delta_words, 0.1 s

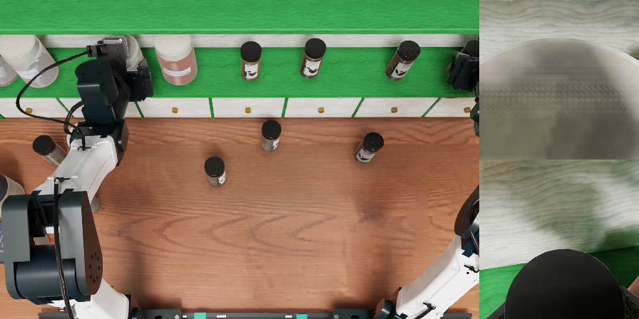R 494 730 517, 8 44 90, 100 1 -9, 59. L -242 717 492, 0 37 93, 100 0 0, 80. Camera 906, 0 93 36, 100 0 0

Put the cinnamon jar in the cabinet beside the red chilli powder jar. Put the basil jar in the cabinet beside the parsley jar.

R down 6 near 1 tipnear 1 open 1 L right 8 up 2 away 25 tipaway 2 close 14
